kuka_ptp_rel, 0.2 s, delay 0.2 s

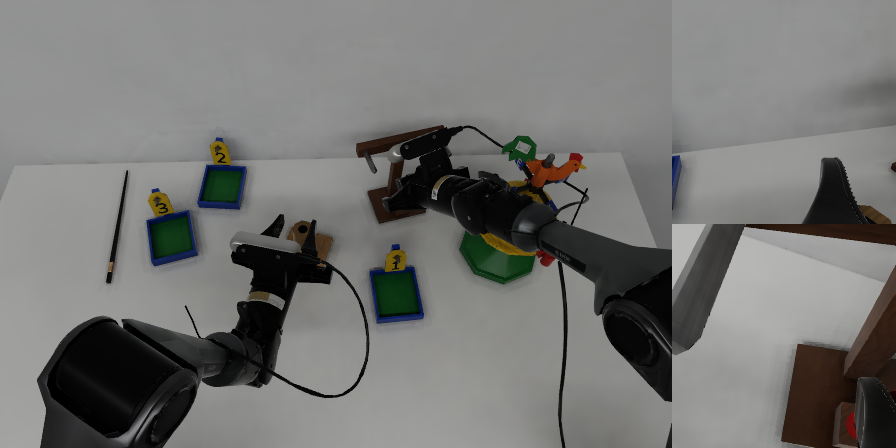R joints 24 121 -82 -3 9 3, 509 -72 94, 66 29 -69, 40 -92 -1, 12. L joints -31 111 -35 -19 -66 6, 409 110 131, 95 -27 -13, -28 -96 0, 44. Camera 18 67 782, 52 -2 -86, -4 -100 0

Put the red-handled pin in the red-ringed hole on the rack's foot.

R: PTP_REL {A1 -0.13, A2 0.09, A3 0.06, A4 0.50, A5 -0.15, A6 -0.60}
R: GRIP(0.0)
L: GRIP(44.3)
